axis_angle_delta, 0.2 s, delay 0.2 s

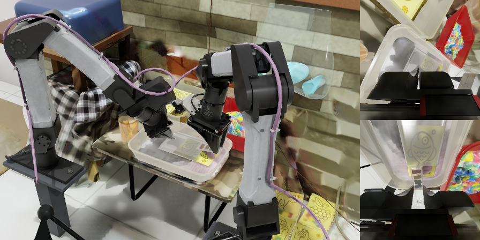R 236 -108 68, 0 13 -99, 100 -5 -1, 26. L 243 42 52, 73 -8 -68, 41 -75 52, 0. Camera -569 -419 721, 74 39 -55, 48 -88 1

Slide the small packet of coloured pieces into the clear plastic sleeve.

right position: 0.0 0.0 0.0; rotation: -0.68 -0.61 -0.41 0.1; gripper: 2.2
left position: -0.1 -0.2 -1.6; rotation: 0.78 -0.31 0.53 0.7
